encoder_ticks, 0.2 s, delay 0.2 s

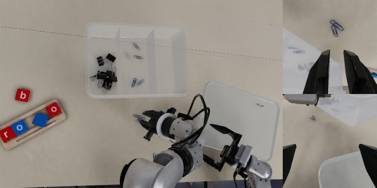R joints -1 -39 -11 -3 28 1 65, 242 -148 56, 51 84 -20, 85 -52 1, 82. L joints -114 14 -113 11 -22 53 -59, 302 37 51, 21 37 -90, -85 52 1, 18. Camera 293 208 700, 11 -25 -96, 0 -97 25
2041,1610,1922,2015,2366,2063,2786,82,754,2205,763,2179,1802,2653,1375,18

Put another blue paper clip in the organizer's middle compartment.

2041,1610,1922,2015,2366,2063,2786,82,762,2204,758,2194,1804,2652,1373,18
